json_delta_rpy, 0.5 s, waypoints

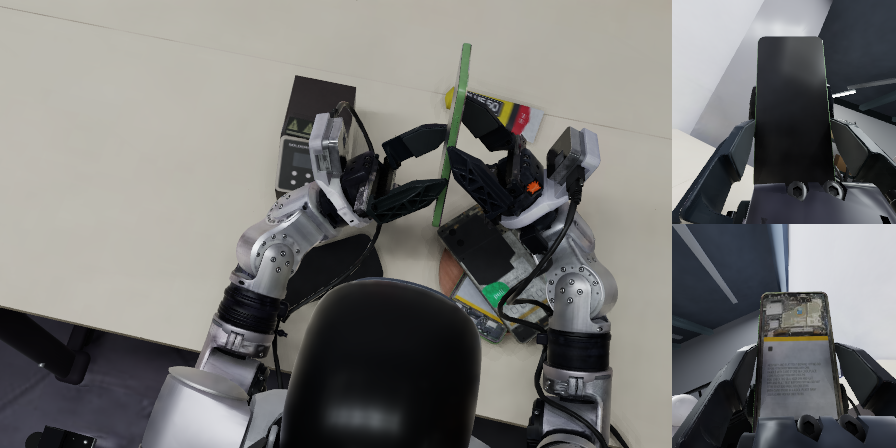R 313 -15 277, 24 73 64, 91 5 -40, 76. L 297 -2 243, 29 -73 62, -92 -3 39, 76. Camera -68 12 955, 36 9 -93, 23 -97 0

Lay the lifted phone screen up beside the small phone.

{"right": {"position": {"x": -0.2, "y": -19.9, "z": -3.0}, "rotation": {"roll": -4.6, "pitch": 0.4, "yaw": -0.9}, "grip": 1.00}, "left": {"position": {"x": -5.2, "y": 24.1, "z": -5.3}, "rotation": {"roll": 4.4, "pitch": 3.4, "yaw": 3.3}, "grip": 0.43}}
